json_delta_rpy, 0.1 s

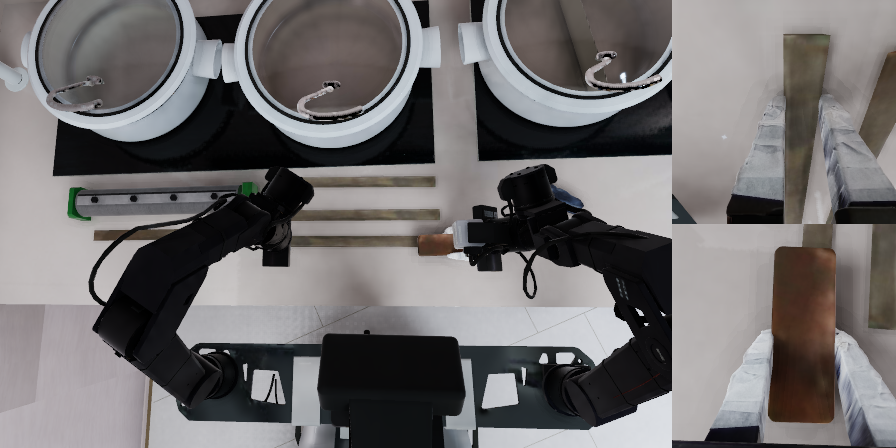R 241 -117 30, -4 71 -70, 100 5 -1, 38. L 247 189 12, 1 0 -100, 100 1 1, 21. Camera 149 -2 851, 15 11 -98, 2 -99 -11

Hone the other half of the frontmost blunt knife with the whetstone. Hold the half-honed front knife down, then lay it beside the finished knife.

{"right": {"position": {"x": -0.4, "y": -25.2, "z": -0.5}, "rotation": {"roll": -0.4, "pitch": 0.6, "yaw": 0.2}, "grip": 0.00}, "left": {"grip": 0.00}}
